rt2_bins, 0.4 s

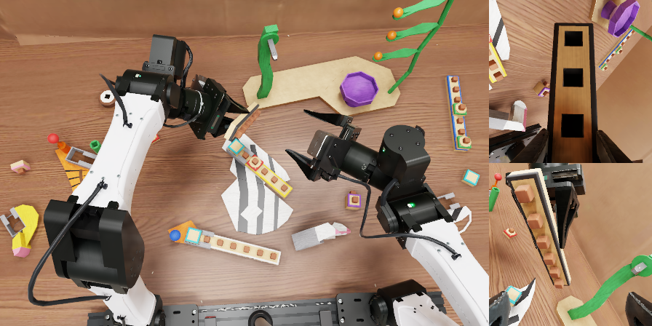R 319 -73 277, 61 77 -20, 71 -42 56, 77. L 385 38 226, 6 -78 -62, 57 -49 67, 31. Camera 44 46 888, 34 -2 -94, -6 -100 0

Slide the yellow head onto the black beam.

0 136 141 116 126 116 143 44 133 102 118 103 152 135 255
